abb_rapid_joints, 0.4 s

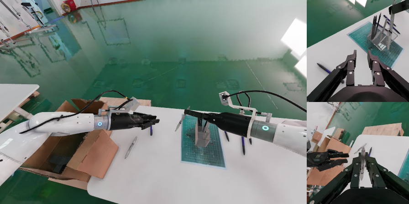R joints 78 -57 -53 47 -51 -58 48, 557 3 239, 40 84 -37, 48 -53 -70, 10. L joints -62 34 43 -73 64 47 -36, 517 155 193, 52 -65 -55, -66 -72 22, 26. Camera 215 21 707, 61 26 -75, 25 -96 -12
T_ROB_R: MoveAbsJ [78.4,-56.5,-52.7,46.7,-51.1,-57.5,48.0], vmax, fine, tool0;
T_ROB_R: g_MoveTo 9.7;
T_ROB_L: MoveAbsJ [-62.3,34.2,42.7,-73.3,63.9,47.1,-35.9], vmax, fine, tool0;
T_ROB_L: g_MoveTo 25.8;

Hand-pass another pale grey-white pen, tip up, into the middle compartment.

T_ROB_R: MoveAbsJ [77.6,-53.1,-52.8,53.4,-54.2,-53.1,45.1], vmax, fine, tool0;
T_ROB_R: g_MoveTo 0.0;
T_ROB_L: MoveAbsJ [-71.2,34.1,49.0,-70.6,73.9,50.0,-43.6], vmax, fine, tool0;
T_ROB_L: g_MoveTo 27.4;
